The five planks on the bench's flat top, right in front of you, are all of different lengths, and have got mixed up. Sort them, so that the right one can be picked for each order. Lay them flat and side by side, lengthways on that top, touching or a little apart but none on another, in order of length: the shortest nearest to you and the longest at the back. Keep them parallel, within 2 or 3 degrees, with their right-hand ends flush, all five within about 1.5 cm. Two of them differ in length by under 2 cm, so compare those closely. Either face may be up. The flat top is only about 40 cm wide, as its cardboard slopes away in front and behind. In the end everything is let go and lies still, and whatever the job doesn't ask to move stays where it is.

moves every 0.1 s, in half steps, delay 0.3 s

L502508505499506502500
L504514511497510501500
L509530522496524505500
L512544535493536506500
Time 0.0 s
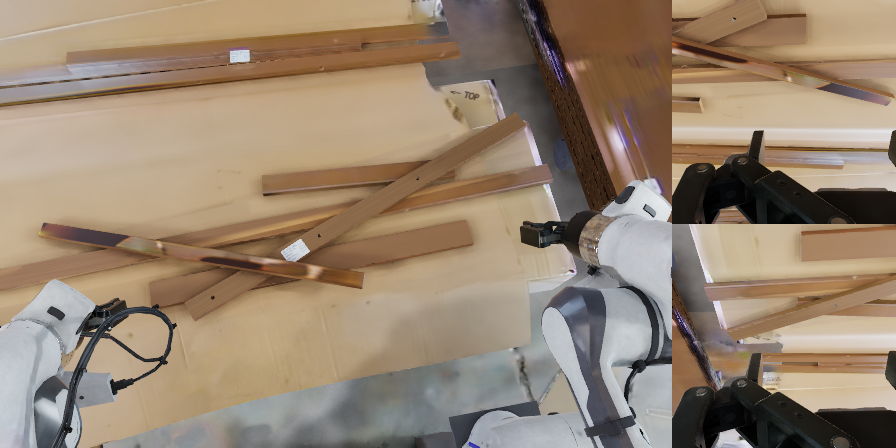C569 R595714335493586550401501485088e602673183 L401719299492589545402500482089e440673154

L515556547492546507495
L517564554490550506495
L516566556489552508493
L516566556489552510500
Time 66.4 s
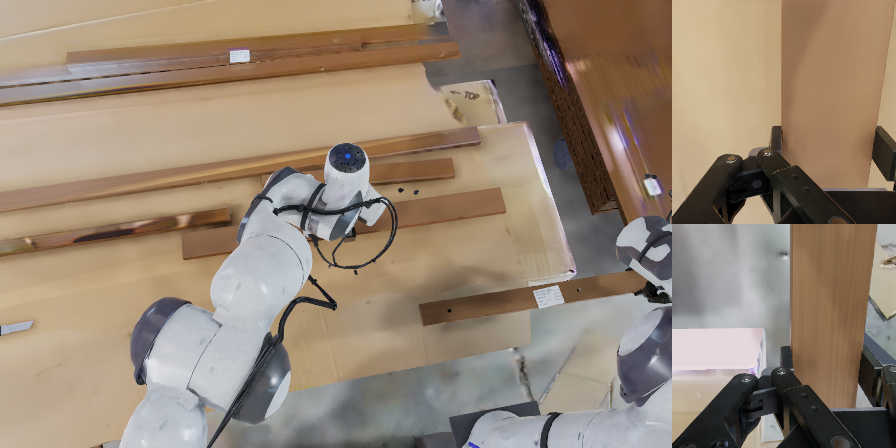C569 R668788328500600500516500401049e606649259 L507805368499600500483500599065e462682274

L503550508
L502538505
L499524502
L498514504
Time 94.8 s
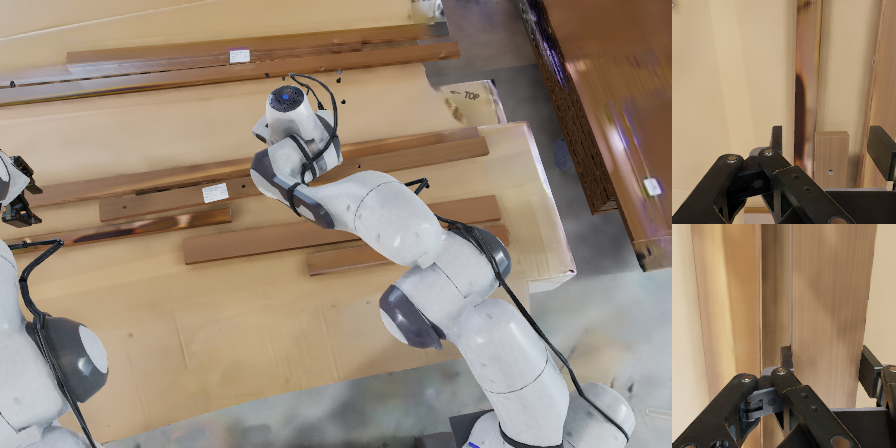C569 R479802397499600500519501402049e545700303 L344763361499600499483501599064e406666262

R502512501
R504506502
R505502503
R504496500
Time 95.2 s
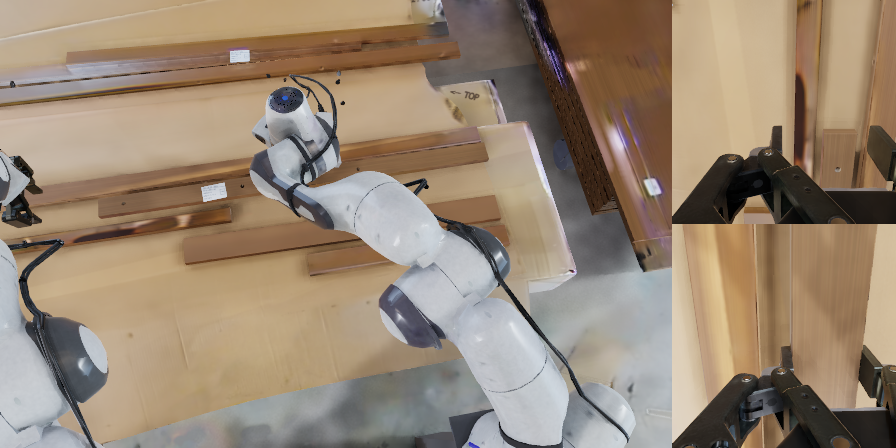C569 R478803397498600500516500401049e545701303 L344763361499600499483501599064e406666262

R503496499
R502496496
R502498496
R502498496
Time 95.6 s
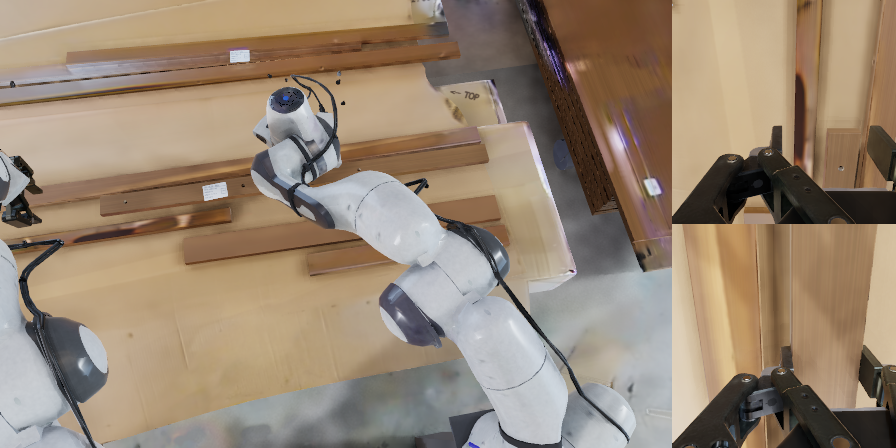C569 R478804397499600500516500401049e545702304 L344763361499600499483501599064e406666262

hold
hold
hold
R499510502
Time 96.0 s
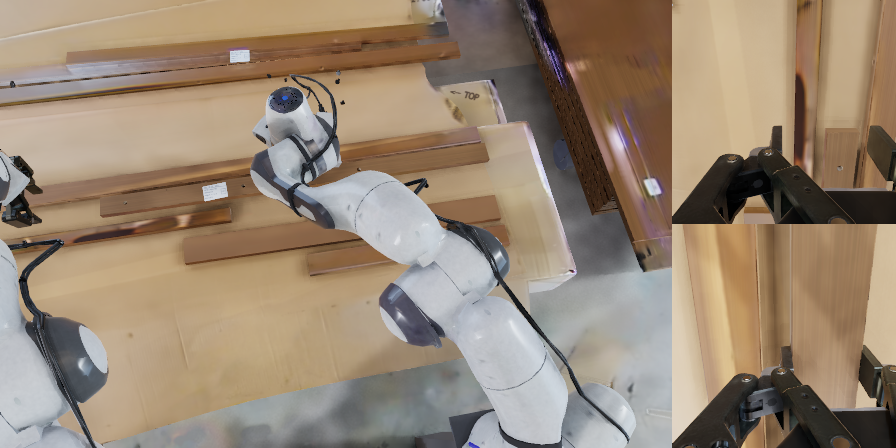C569 R478804397499600500516500401049e545703304 L344763361499600499483501599064e406666262

R497524505
R497534505
R497542507
R496546509
R495546511
R497532507
R497518505
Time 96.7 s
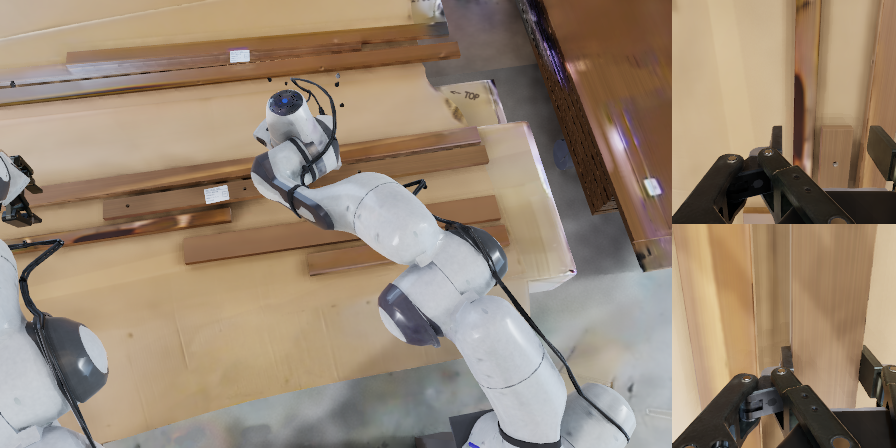C569 R479807397500600499516499401049e544704304 L344763361499600499483501599064e406666262

R497508505
R498502504
R498502504
hold
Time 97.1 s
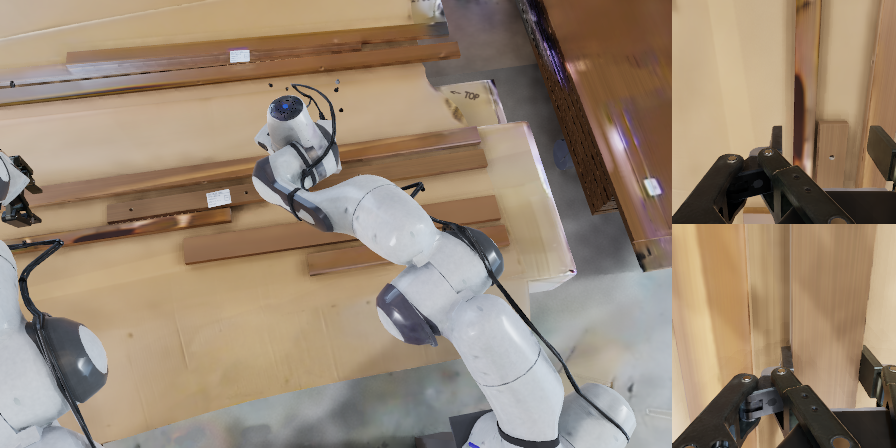C569 R479812397501600498516498401049e544707305 L344763361499600499483501599064e406666262

hold
hold
hold
hold
R504502497500500500515
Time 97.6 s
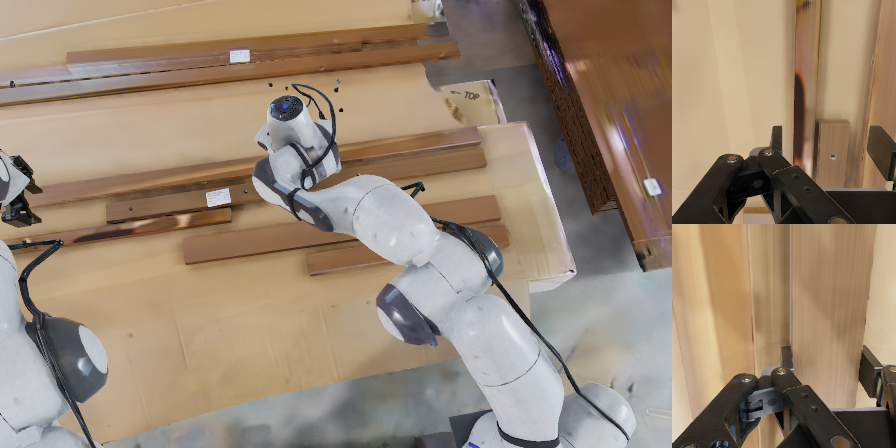C569 R478811397500600499516499401049e544707305 L344763361499600499483501599064e406666262

R504500497500500500515
R502498496500500500515
R502498496498500499508
R503506493
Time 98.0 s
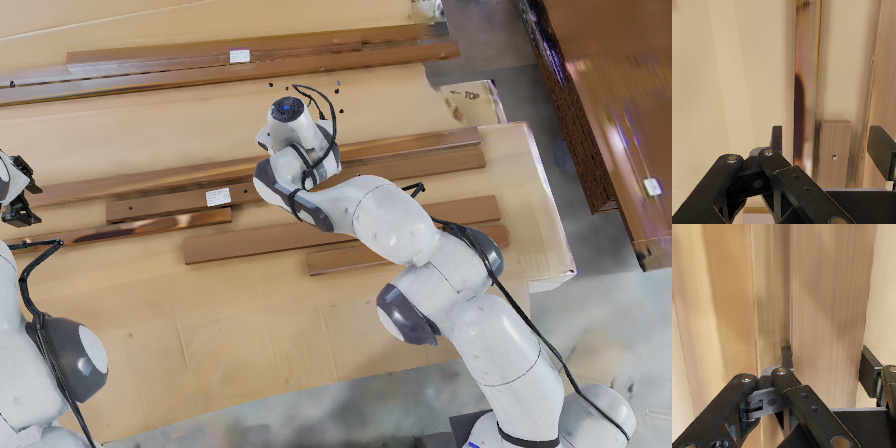C569 R478812397499600500516500401052e544707305 L344763361499600499483501599064e406666262

R507512490
R507514490
R505510494
R502506496
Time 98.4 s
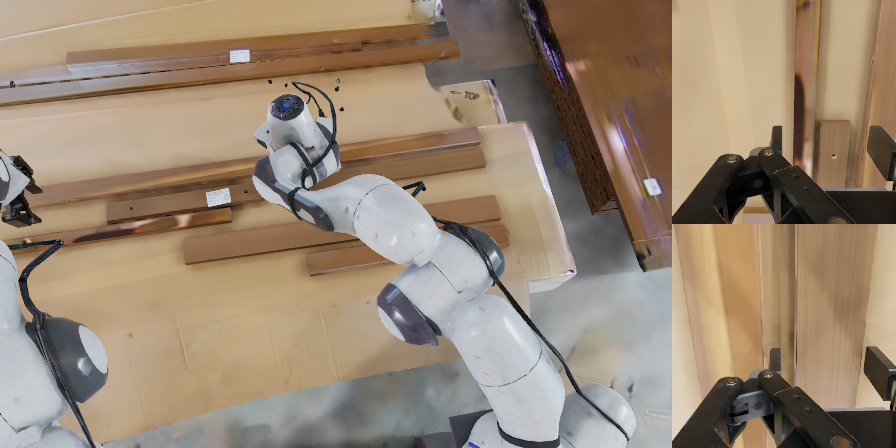C569 R478810398499600500516501401063e544706305 L344763361499600499483501599064e406666262

hold
hold
R499484502 L497516501
R499466502 L494532499
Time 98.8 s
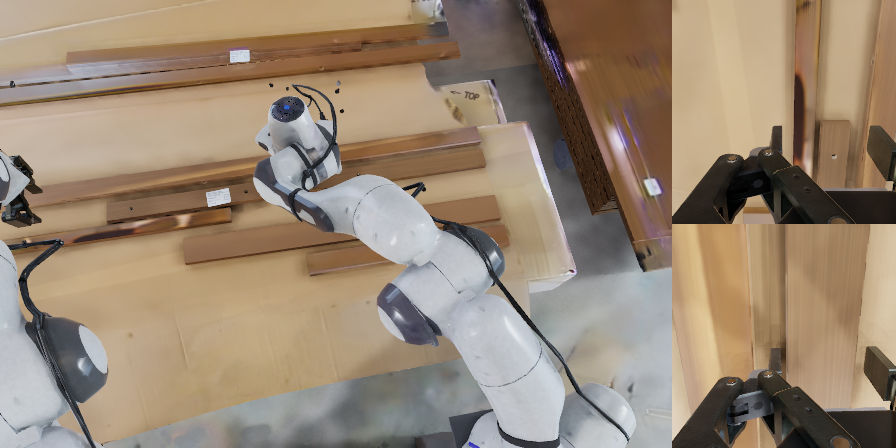C569 R479812397500600499516499401063e544706304 L344763361499600499483501599064e406667262

R510442498 L489560499
R519422491 L484586497
R526422488 L484588497
R550436477 L483592499501502498494
R572452470 L485592499501502498494
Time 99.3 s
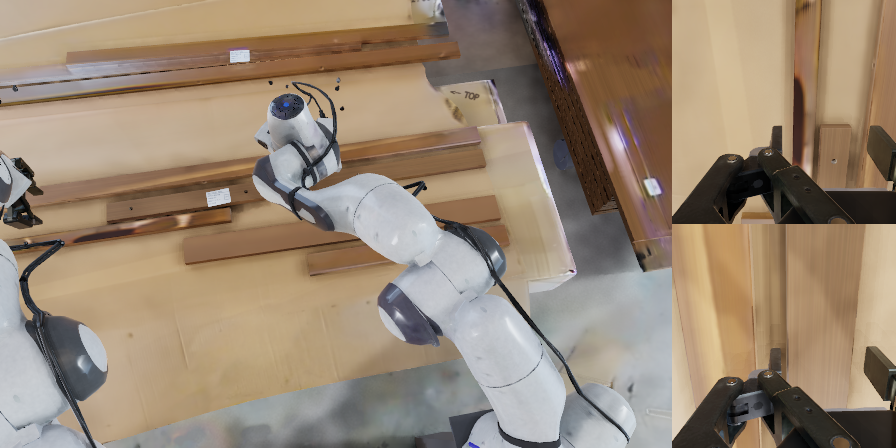C569 R479808397500600499516499401063e545704304 L343767361499600500483500598064e405668263

R588464464 L485592499501500498494
R597470464 L487588499
R600470461 L491584500
R602468462 L493580501
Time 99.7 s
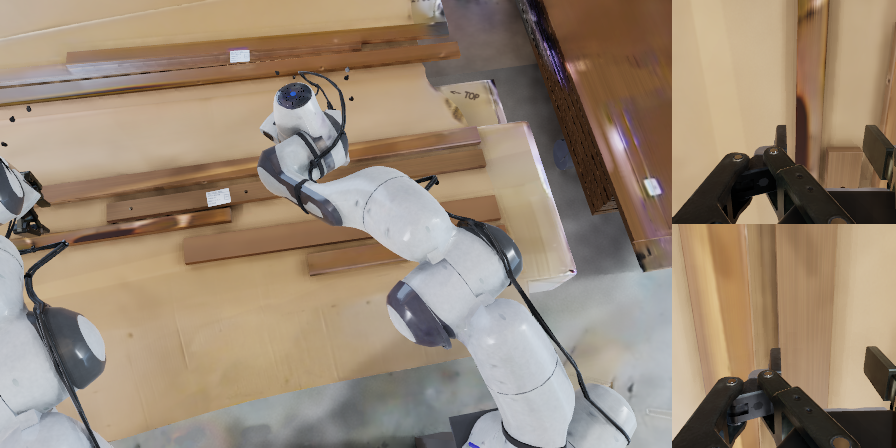C569 R486799395500600499514499401063e549693301 L339782360498600499483501599058e402672267

R577474468504494502500 L496556503
R578474470504494502506 L498550504
R581474469504494502506 L500546504
R590472469504494502506 L500548504
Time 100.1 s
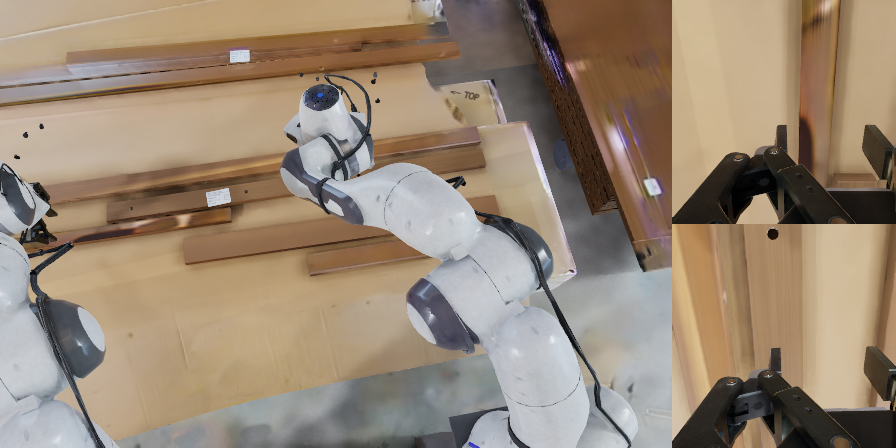C569 R498796392501600498513498401063e554683298 L338793360498600499483501599058e400677270

R575476478504496502500 L500540504
R579472477503496504500 L500538504
R583472479505496503500 L500534504
R592470477505494503500 L500534504
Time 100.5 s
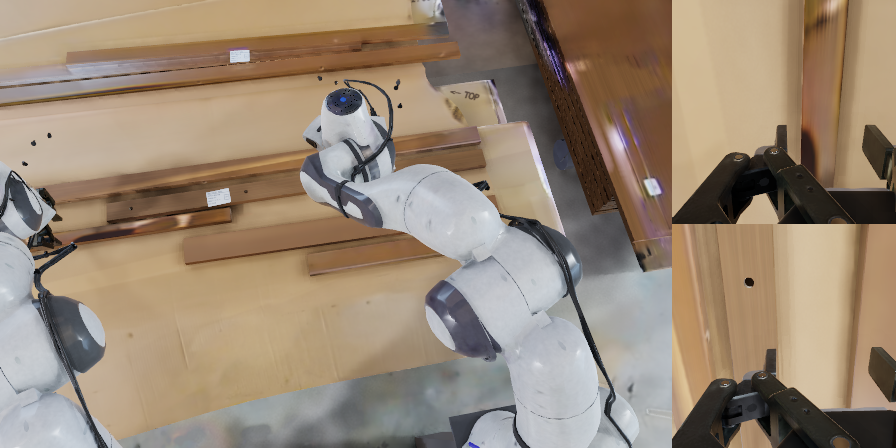C569 R509793387501600498514498401069e559675295 L337799360498600499483501599058e398679271

R575474482505494503500 L499526506
R578472479505496503500 L501518507
R581470478505496503500 L501510507
R591468476504496502500 L501506507
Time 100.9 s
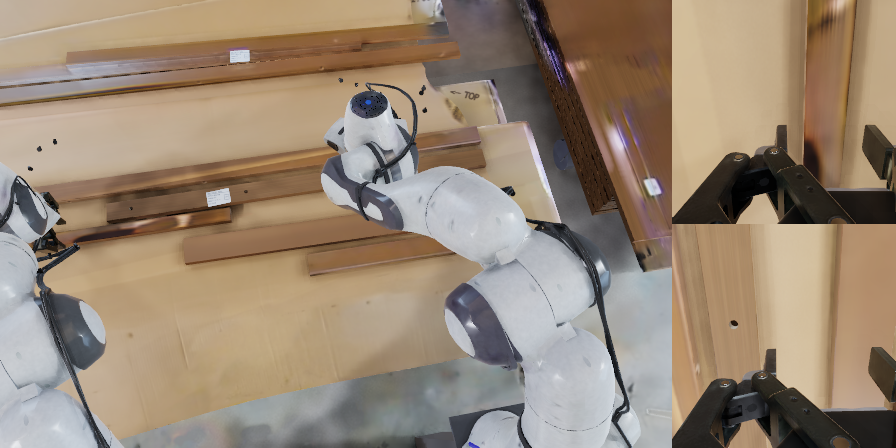C569 R521790384501600498514498401069e565668290 L337804359498600498483501599058e398682273

R575472482504496502500 L501504507
R577470483505496504506 L501504507
R579470482505494504506 L501504507
R590470478505494503505 L499504506
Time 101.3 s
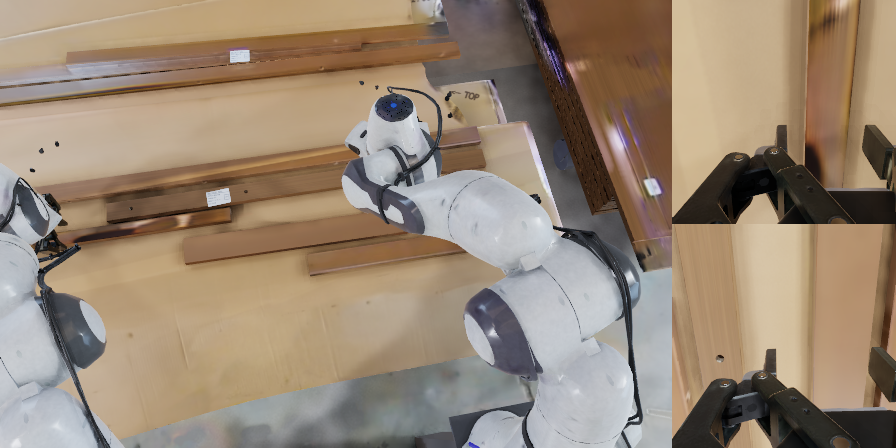C569 R532788380501600497513497401069e571663286 L337805359498600498484501599058e397682273

R572472483505496503500 L500504504
R575470482505496503500
R577468481507496503500
R589468480507496503500
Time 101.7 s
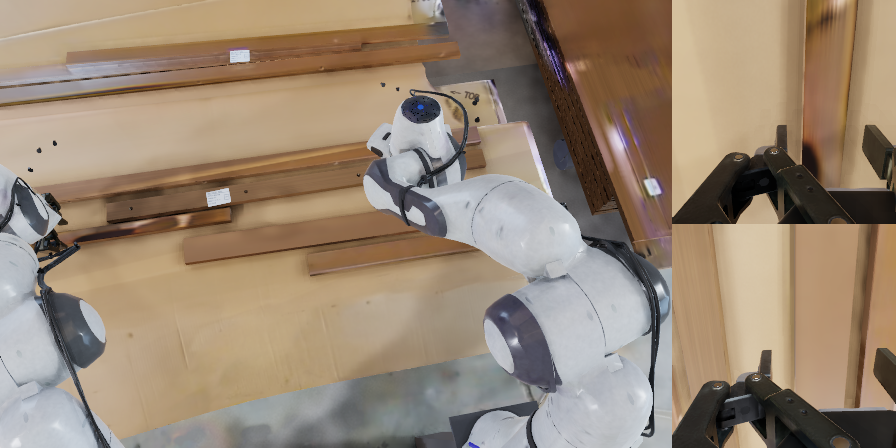C569 R544785377501600497514497401075e576659282 L337806360499600500483500599058e397683273

R573472486505496503500
R577470483505496503500
R579468482505496503500
R587468479505494503500
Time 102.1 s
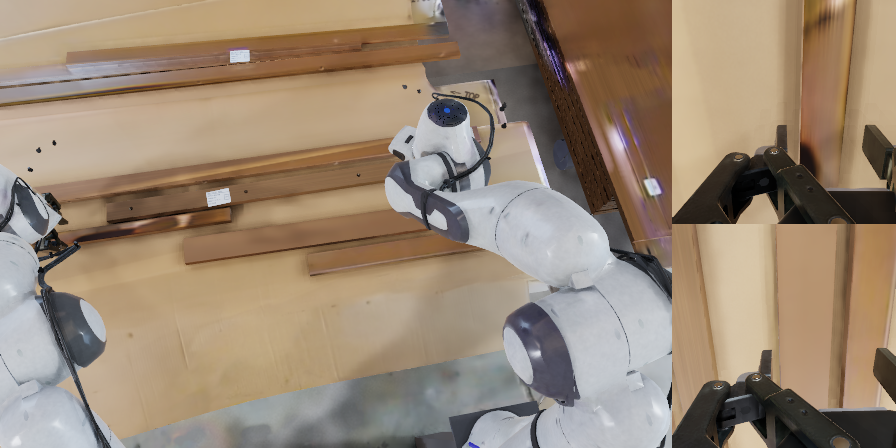C569 R553783374501600497513497401075e580655278 L337806360499600500483500599058e397683273

R572472483505496504500
R575470482505496504506
R577468481505496503506
R588466477505496503505
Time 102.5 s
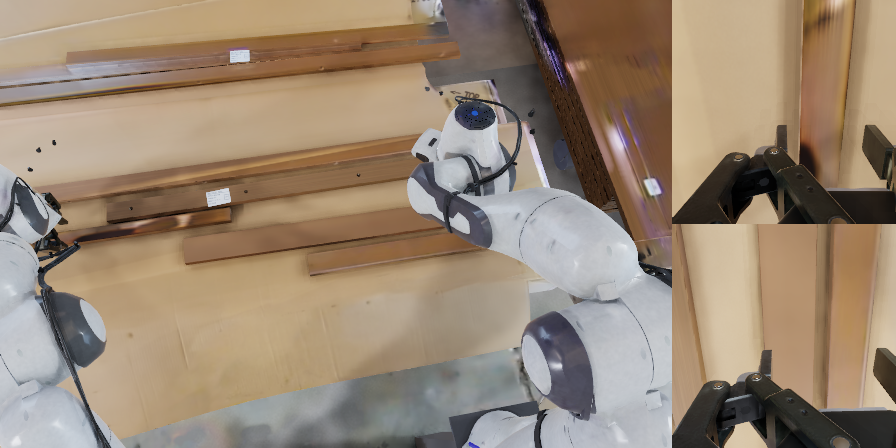C569 R565780371501600497514497401075e584653273 L337806360499600500483500599058e397683273

R570468482505496503500
R574468479505496504500
R576466478505496504500
R587464475503496504500
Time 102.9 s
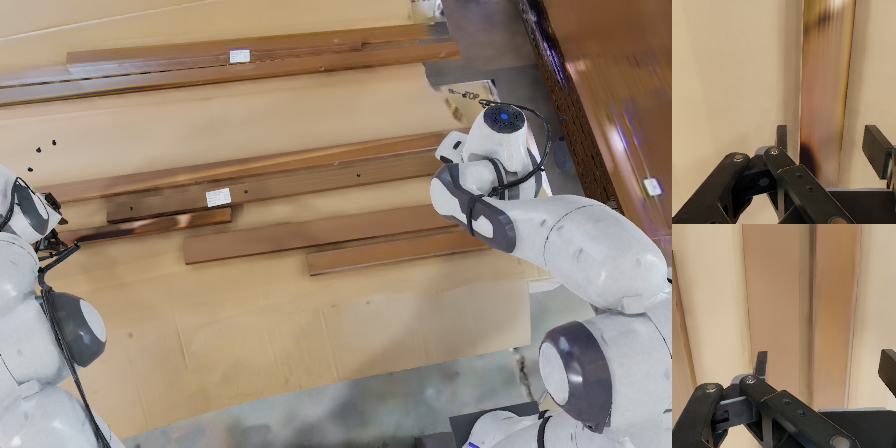C569 R577777368501600498513498401081e588651268 L337806360499600500483500599058e397683273

R569468480503496504500
R572466479503496504500
R575466478505496503500
R585466474504496502500
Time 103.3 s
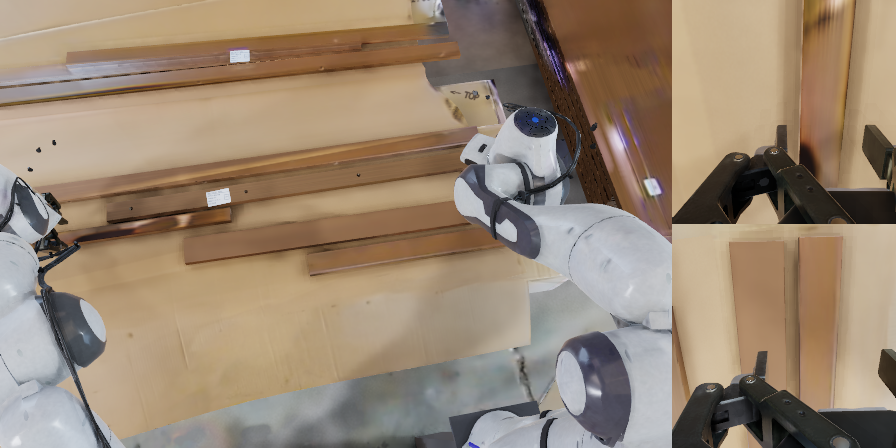C569 R588774365501600498513498401081e592649263 L337806360499600500483500599058e397683273

R570470478503496504500
R573468477503496504505
R575466478505494504505
R584464476505494503505
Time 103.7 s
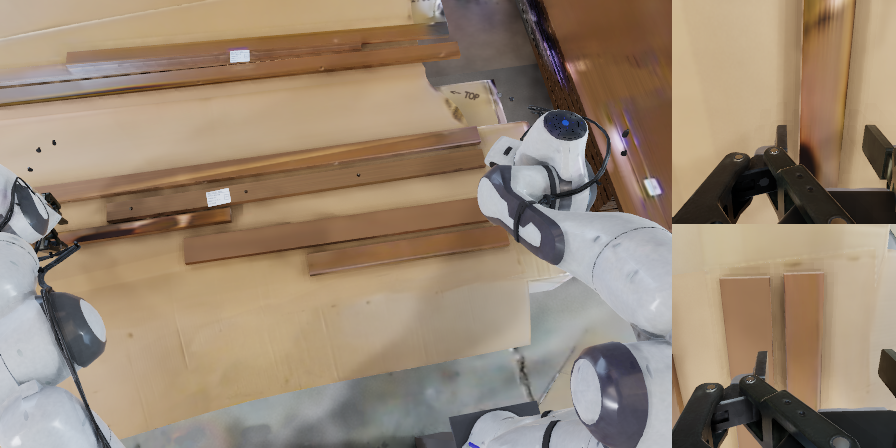C569 R599772362501600498513498401081e595648259 L337806360499600500483500599058e397683273

R567468479505496504500
R565468480505496504500
R558470481503496504500
R554472483504496502500
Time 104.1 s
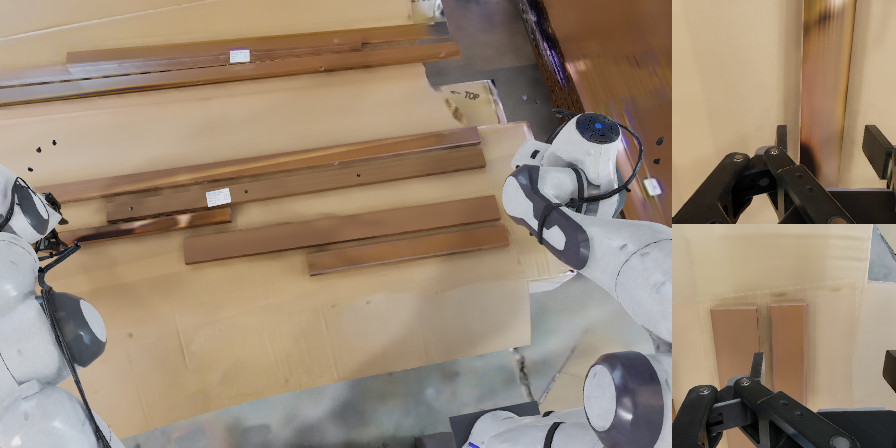C569 R610769359501600498514498401085e597647255 L337806360499600500483500599058e397683273

R551474486504496502500
R544476487505496503500
R533478491505496504500
R528480491505496504500
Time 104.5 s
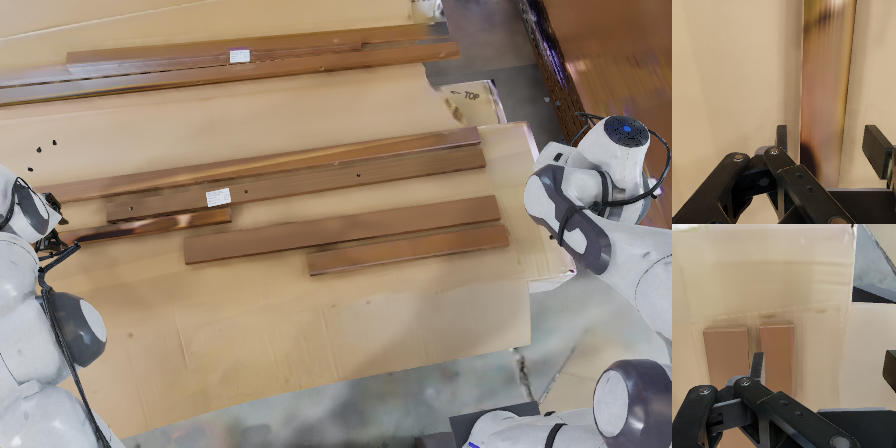C569 R617767356501600498514498401085e599647252 L337806360499600500483500599058e397683274

R525480494503496504500
R523482493504496502500
R525480494504494502500
R524480496505494503500
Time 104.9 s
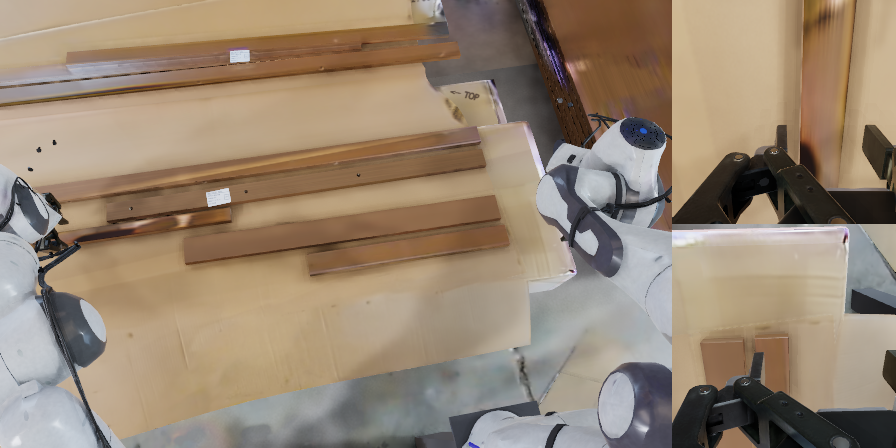C569 R621766355501600498513498401085e600647251 L337806360499600500483500599058e397683273

R524480496505496504500
R519480498505496504500
R514482498505496504500
R509482500504496502500
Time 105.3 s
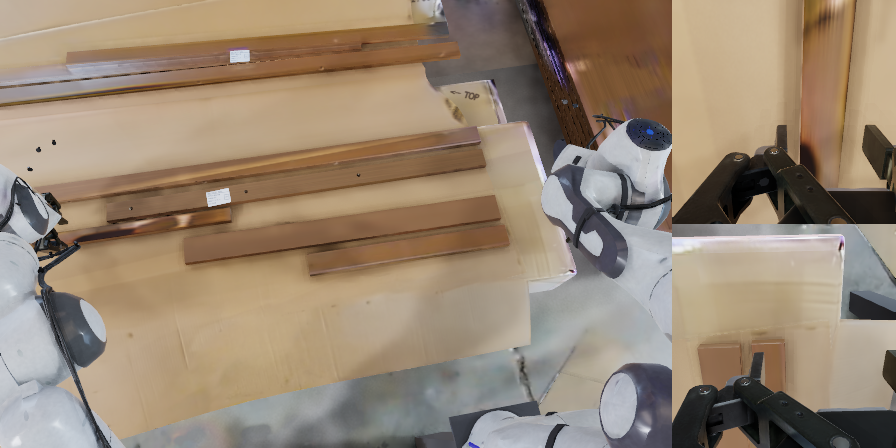C569 R624765354501600498514498401085e600647250 L337806360499600500483500599058e397683273

R506484501504496502500
R506484501504496502500
R505484503505496503500
R506484501
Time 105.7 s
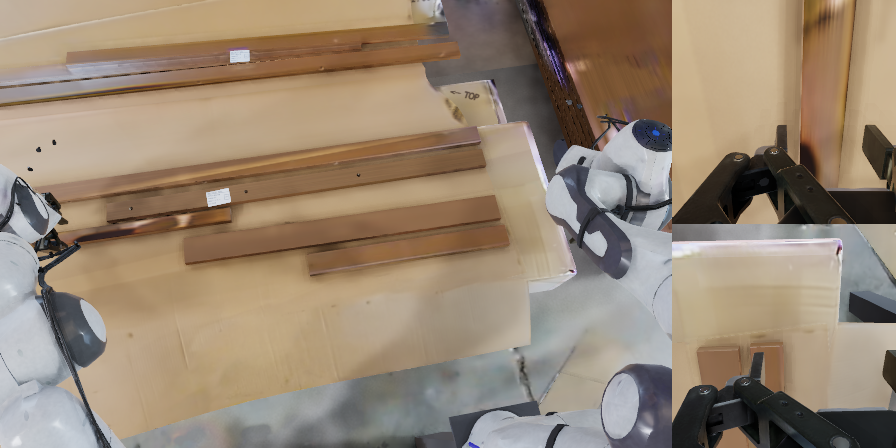C569 R625765354501600498514498401085e601647249 L337806360499600499483500599058e397683273

R504488500
R500494500
hold
R494504499
R496506500
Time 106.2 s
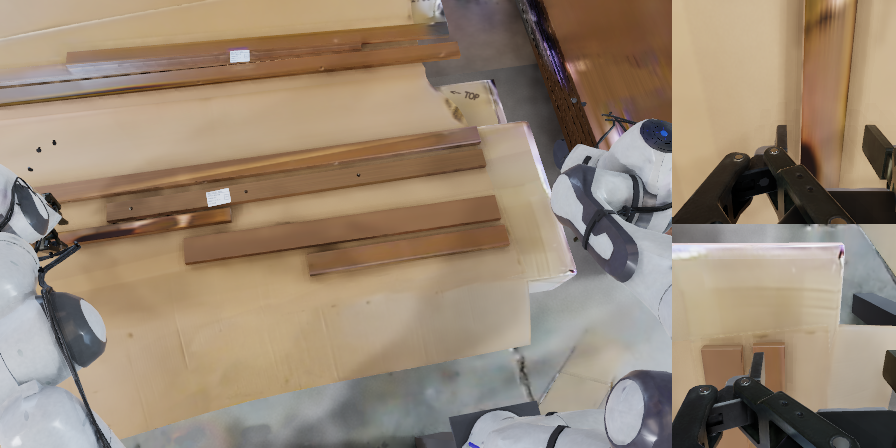C569 R626763354500600500515500401085e601647248 L337806360499600499483500599058e397683273

R495504502
R496502503
R498502504
hold
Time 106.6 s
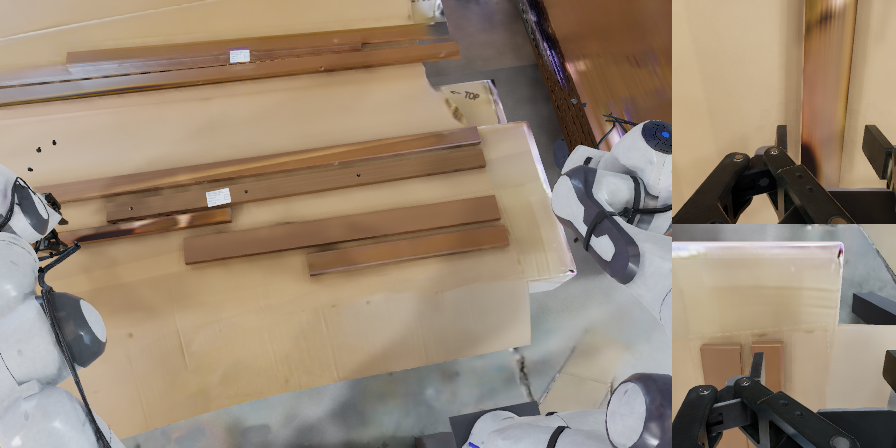C569 R626763353500600500516500401085e601647247 L337806360499600499483500599058e397683273

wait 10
L496510505
L494522508
L494530508
L493538510
L493544510
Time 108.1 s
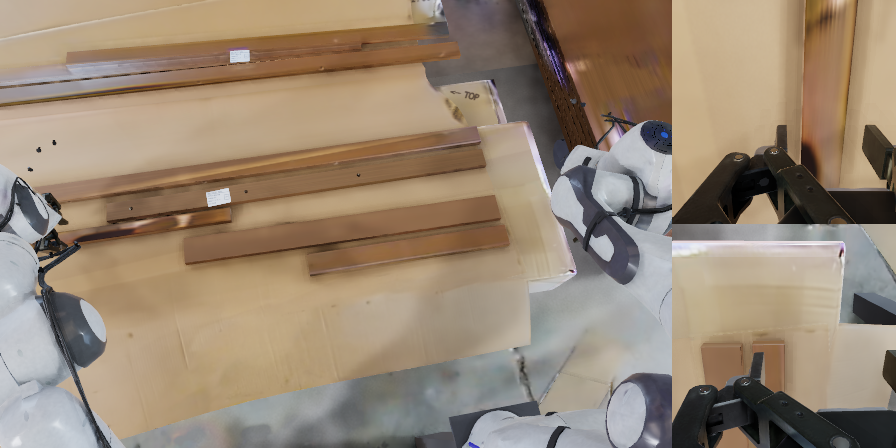C569 R626763354500600500516500401085e601647247 L337806360499600499483501599058e397683274

L491546514
L495534511
L496524509
L498514510
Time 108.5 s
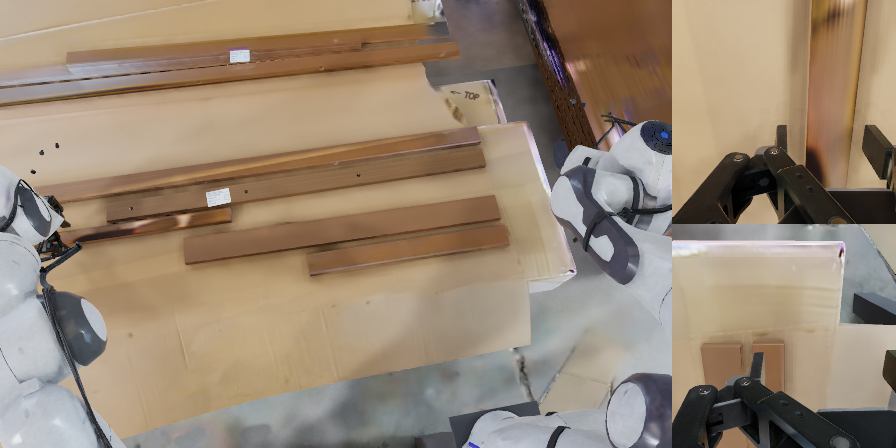C569 R626763354500600500516500401085e601647247 L338809359500600498483501599058e397684274

L498510510
L498510510
L498510510
L498510510
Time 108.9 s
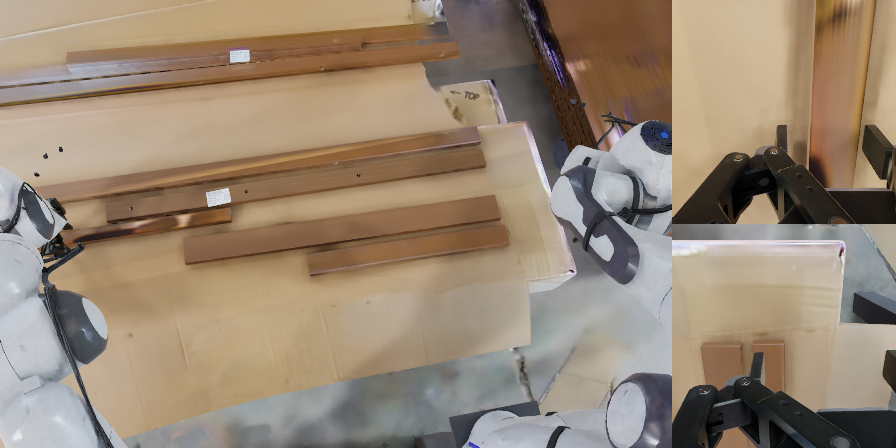C569 R626763354500600500516500401085e601647247 L338811359499600499483501599058e396685275

L498510508
L498510508
L499508506
L497504505
L497500505
L496496505501500498460
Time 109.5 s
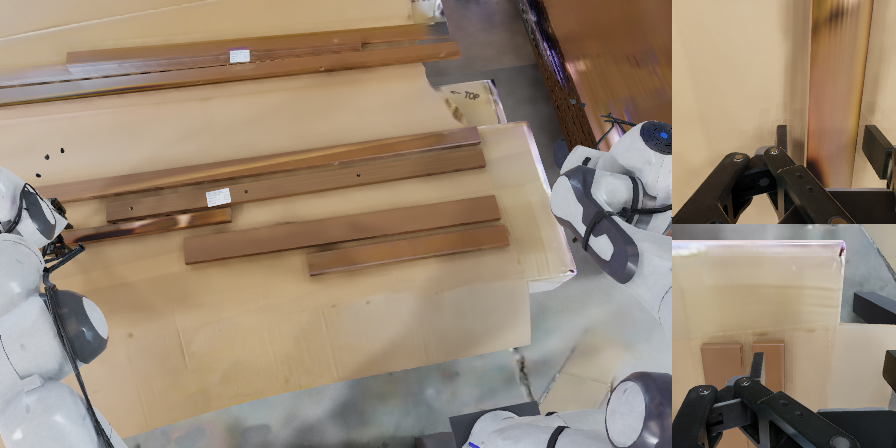C569 R626763354500600500516500401085e601647248 L338812360499600499483501599058e396686275

L496496505501500498460
L496498503501500498460
L498500499501500498460
L499500497498500499464
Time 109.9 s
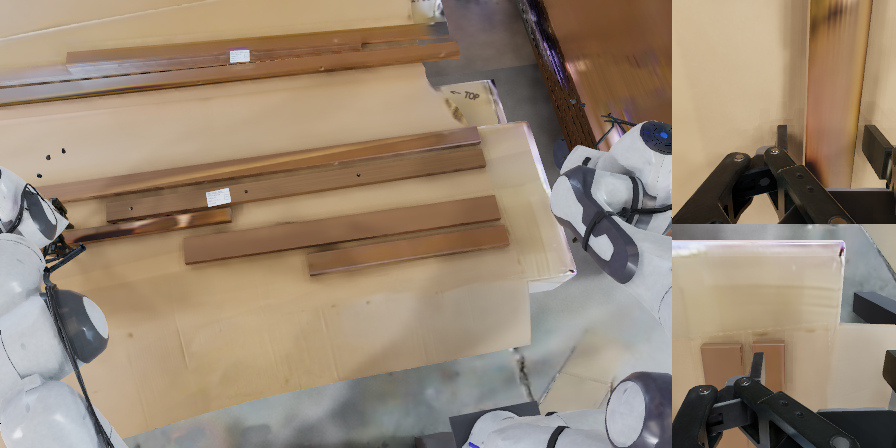C569 R626763354500600500516500401085e601647248 L338813360499600500483500599049e396686275

L499502497498500499464
L499502497498500499464
hold
hold
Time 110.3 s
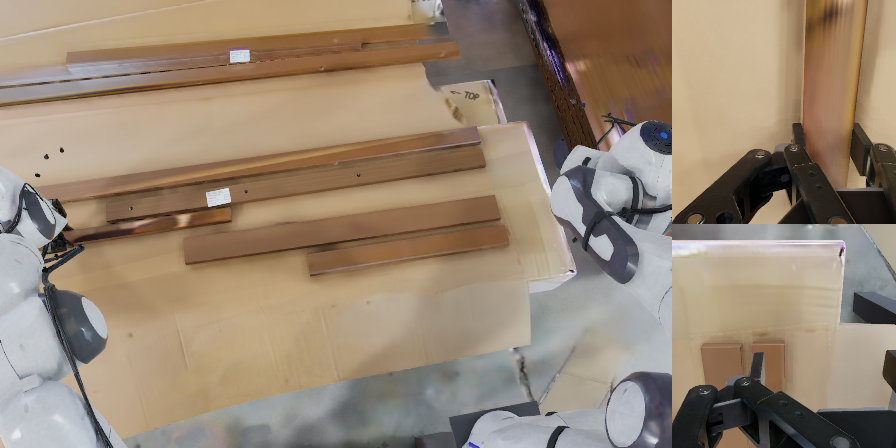C569 R626763354500600500516500401085e601647248 L337812361499600500483500599036e396686275

hold
hold
L500484496
L502466496
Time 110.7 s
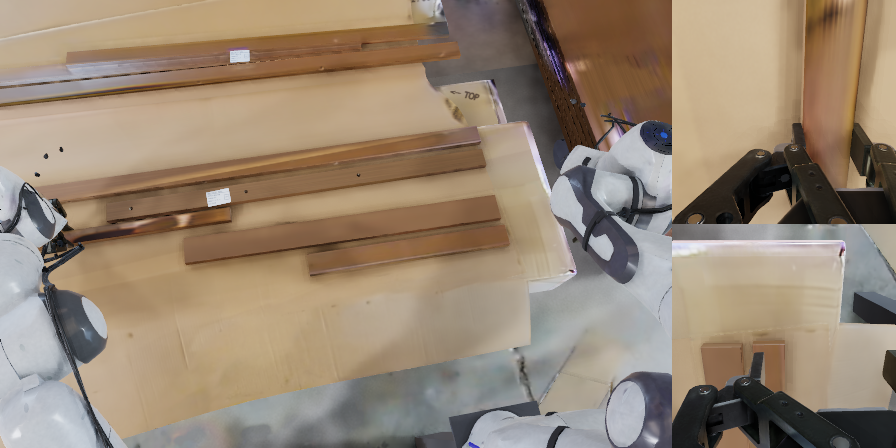C569 R626763354500600500516500401085e601647248 L337812361499600500483500599036e396687275

L505430494
L508392493
L537384497
L564388499
L562418496
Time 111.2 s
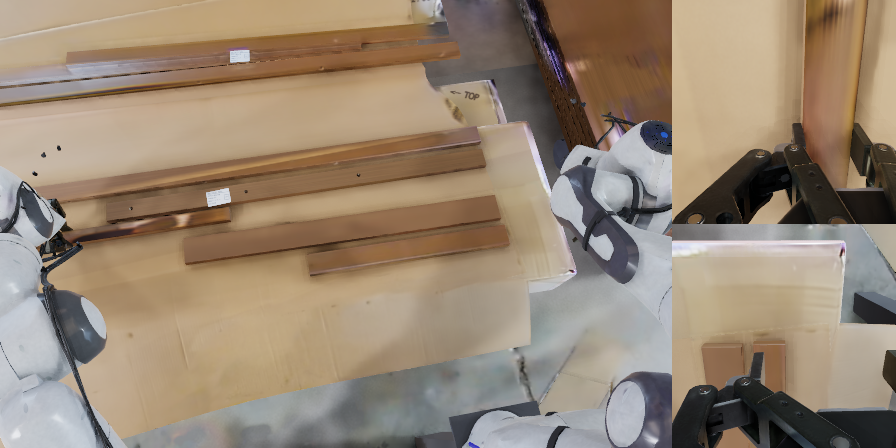C569 R626763354500600500516500401085e601647248 L337810360500600499483501598036e396685274

L582448494
L592470492
L602478495
L580478495501498507490
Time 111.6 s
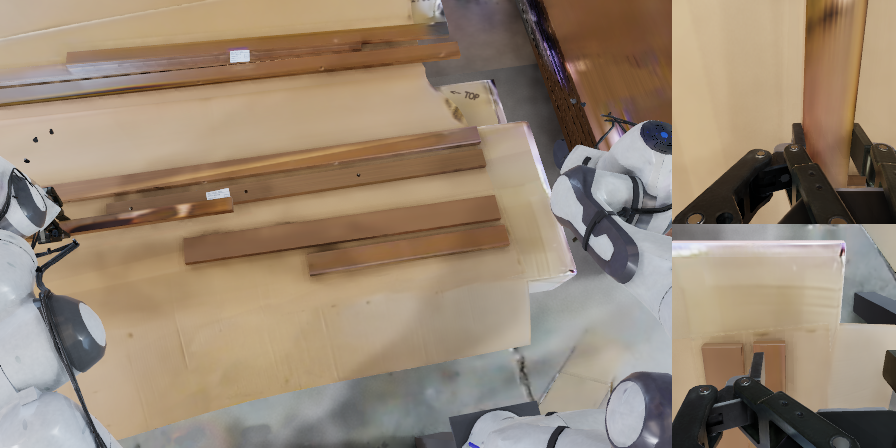C569 R626763354500600500516500401085e601647248 L342799363501600500484500599036e399680272

L579474497503498508490
L579470497503498508490
L589468498503498508490
L573468495502498510490
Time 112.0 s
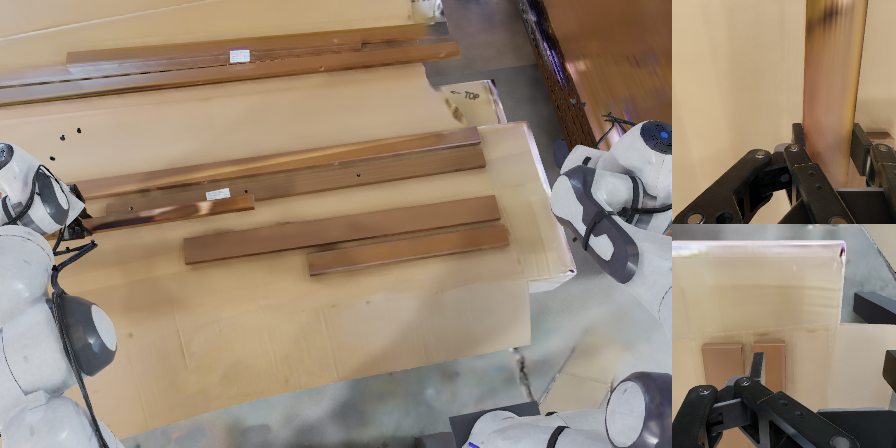C569 R626763354500600500516500401085e601647248 L357799364503600499484502599036e404676272

L577468496502498510490
L580470495502498510490
L589470498502498510490
L571472496503500508490
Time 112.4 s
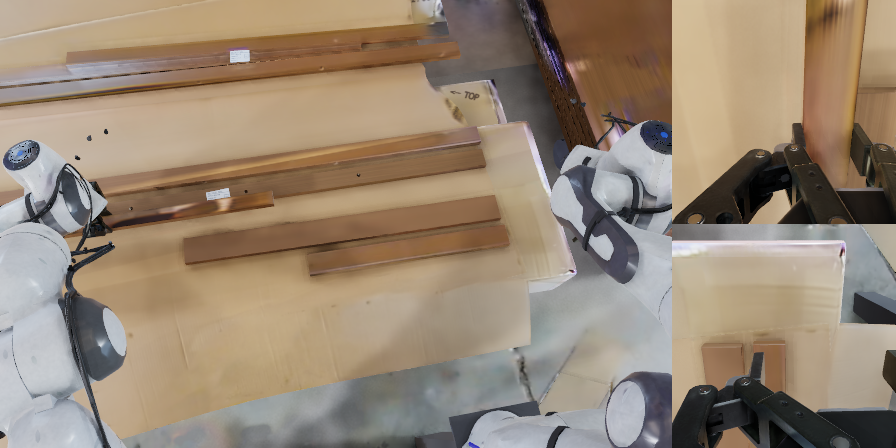C569 R626763354500600500516500401085e601647248 L368799366503600499484502599036e408674271

L574470497503500508490
L577470496503498508490
L585470498503498508490
L570472497505498509490
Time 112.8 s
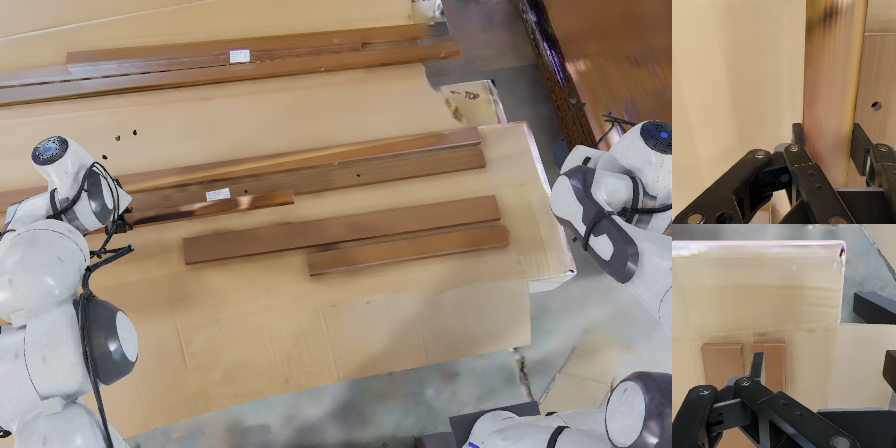C569 R626763354500600500516500401085e601647248 L380799368503600498484502599036e412673271

L574472497505498509490
L577472496504498511490
L587472499504498511490
L570470497505500509490
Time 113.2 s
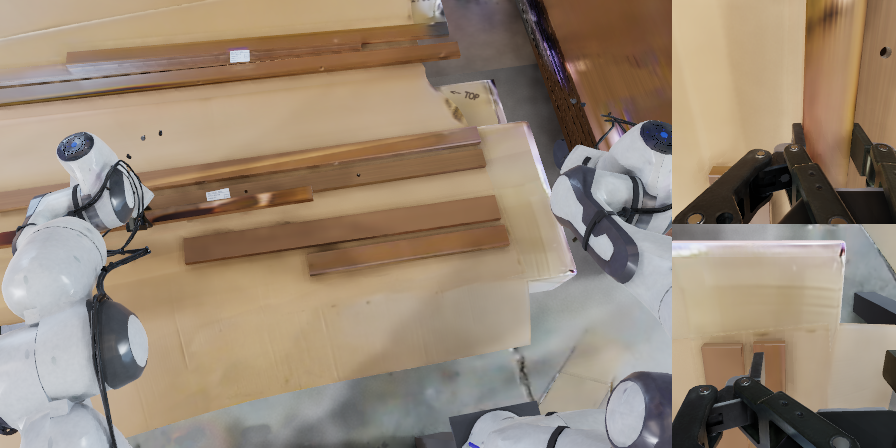C569 R626763354500600500516500401085e601647248 L392799369503600498484502599036e416672271

L573470499505500509490
L574470497505500509490
L582472499505498509490
L568472497506498507490
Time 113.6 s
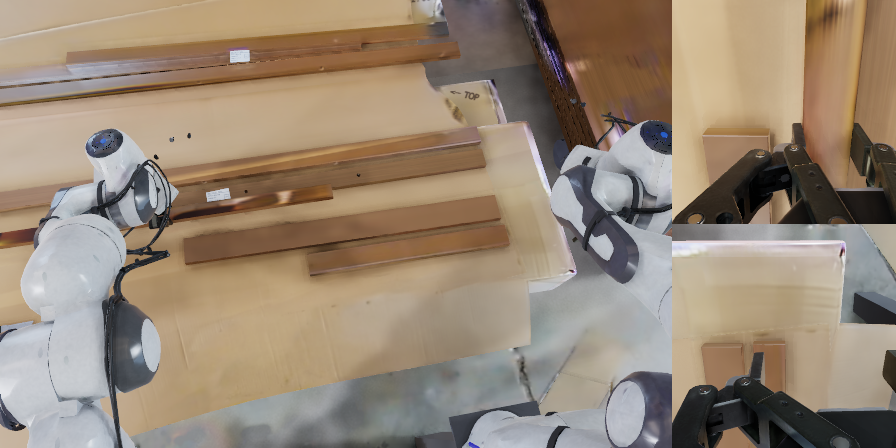C569 R626763354500600500516500401085e601647248 L404799371503600498484503599036e420671272

L572472498506498507490
L575472500506498507490
L583472502505498509490
L566472500505498509490
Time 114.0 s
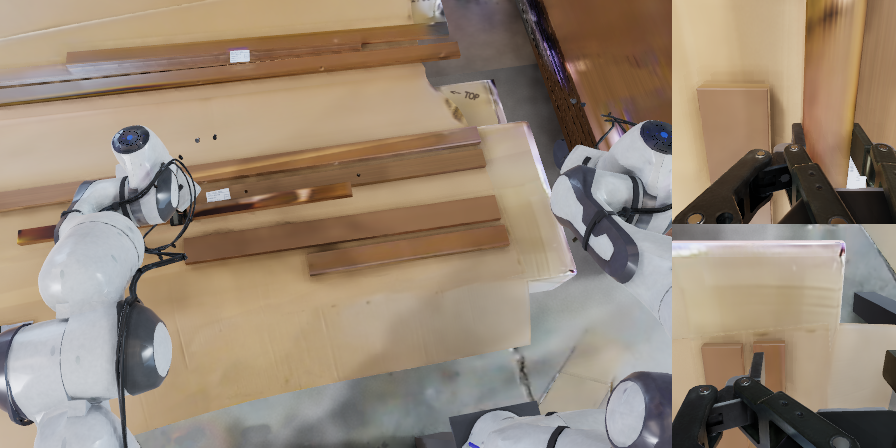C569 R626763354500600500516500401085e601647248 L415799373503600498484503599036e424671272

L572472503505500509490
L574472506506500507490
L583472510506498507490
L566474511506498507490
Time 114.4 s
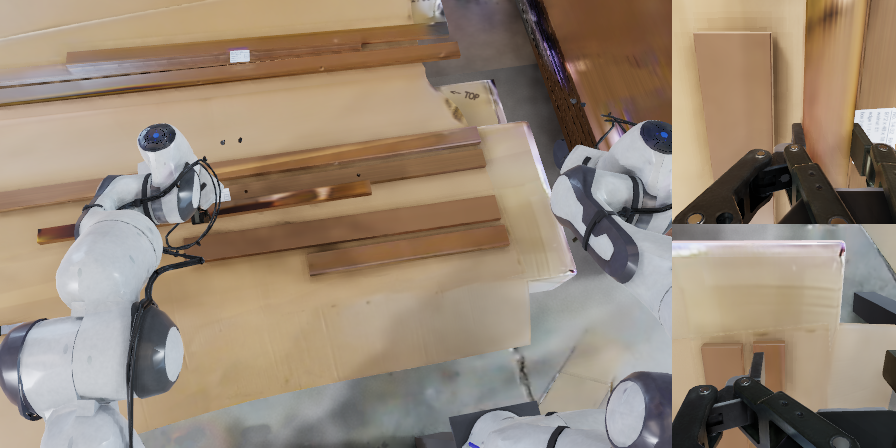C569 R626763354500600500516500401085e601647248 L427799373502600497484503599036e428671273

L569476513505498509490
L573478514505500509490
L583480517503500508490
L568482514504500506490
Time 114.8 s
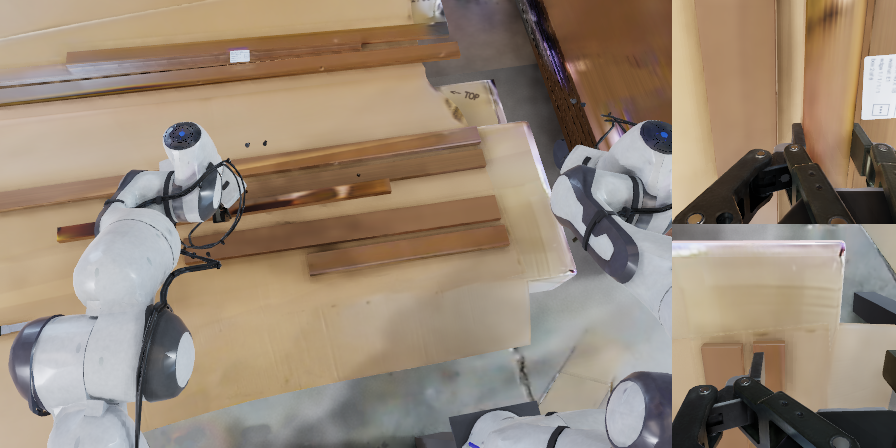C569 R626763354500600500516500401085e601647248 L438798374502600498484502599036e431671273

L572484516504498506490
L574486517503498508490
L582484519503498508490
L567484516503498508490
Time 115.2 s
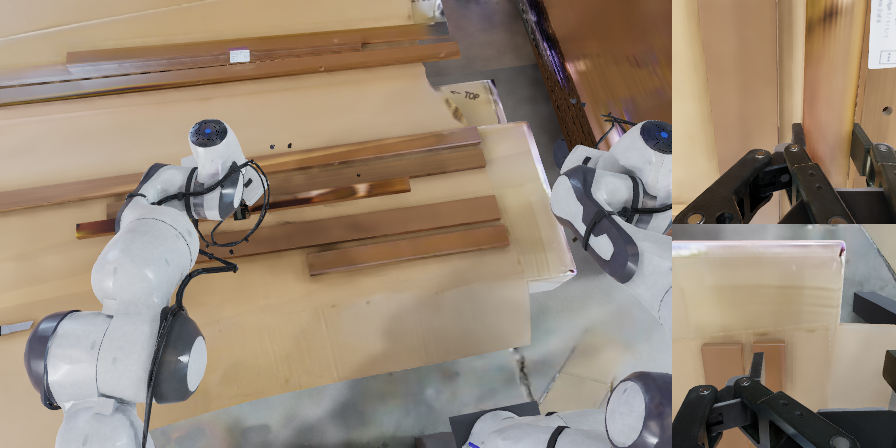C569 R626763354500600500516500401085e601647248 L450798376502600499484502599036e435672274

L573484519504498506490
L575484520504498506490
L583484521503498508490
L567482518503500508490
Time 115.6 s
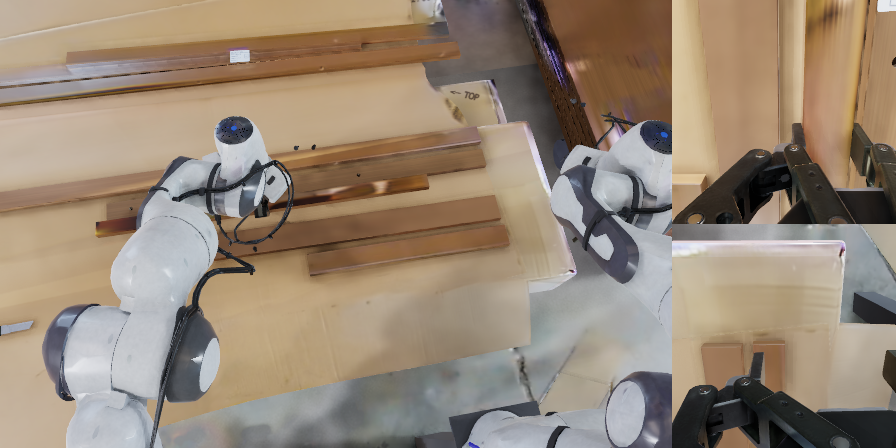C569 R626763354500600500516500401085e601647248 L461798377502600498484502599036e439675275

L573484519503500508490
L578484521504500506490
L586484523504498506490
L570484520506498507490
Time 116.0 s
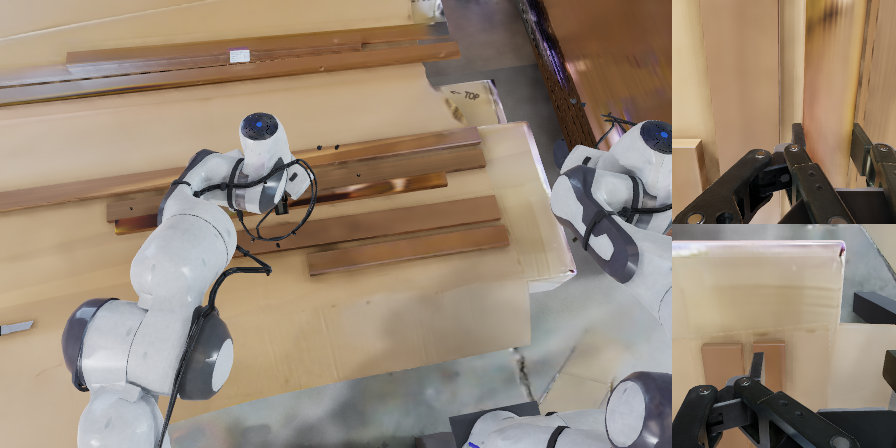C569 R626763354500600500516500401085e601647248 L473798379502600498484503599036e443678277

L574484521506498507490
L578484521506498507490
L583482521506498507490
L570482520506498507490
